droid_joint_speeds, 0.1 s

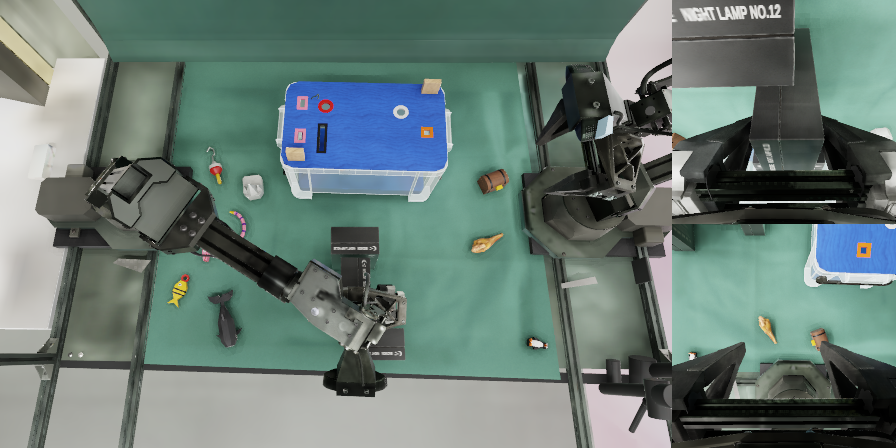R joints 16 -46 25 -6 85 13, -28 -273 309, -1 43 -90, 100 2 0, 74. L joints -31 40 -36 17 95 60, -203 3 132, 33 -1 -94, 0 100 -1, 50. Camera -302 24 873, 30 2 -95, 2 -100 -1

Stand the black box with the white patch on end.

[0.00, 0.00, 0.00, 0.00, 0.00, 0.00, 0.00, 0.00, 0.01, 0.08, 0.00, -0.09, -0.03, 0.90]
